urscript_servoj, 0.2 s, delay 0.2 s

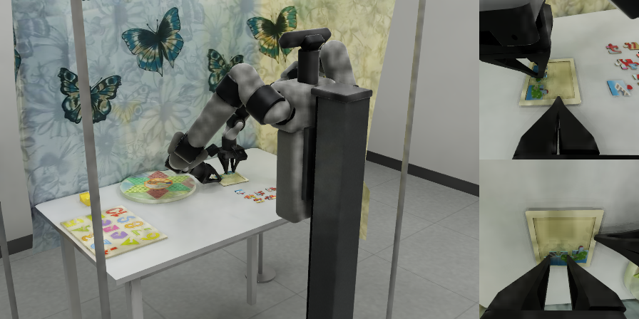R joints -64 17 -79 -51 -40 -44 -48, 485 -111 28, -1 0 -100, 20 98 0, 27. L joints -31 20 -47 -64 7 -14 -62, 462 -40 16, -14 -82 -55, -98 21 -6, 0. Camera -1113 1165 818, 72 -60 -34, -64 -77 0
servoj([-1.1180, 0.3053, -1.3850, -0.8885, -0.7045, -0.7637, -0.8321]) # right
rq_move(177) # right
servoj([-0.5496, 0.3437, -0.8234, -1.1101, 0.1146, -0.2396, -1.0821]) # left
rq_move(255) # left

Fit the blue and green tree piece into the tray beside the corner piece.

servoj([-1.0907, 0.2596, -1.3430, -0.8125, -0.7577, -0.7953, -0.8134]) # right
rq_move(194) # right
servoj([-0.5339, 0.3542, -0.8458, -1.1045, 0.1073, -0.2146, -1.0749]) # left
